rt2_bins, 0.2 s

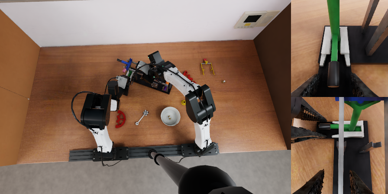R 441 50 102, 22 55 -80, 91 -41 -3, 31. L 441 162 25, 78 -34 -52, -40 -92 0, 39. Camera 29 56 949, 31 -2 -95, -5 -100 0

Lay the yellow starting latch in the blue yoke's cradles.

0 133 114 139 130 126 119 160 117 139 142 130 131 129 139
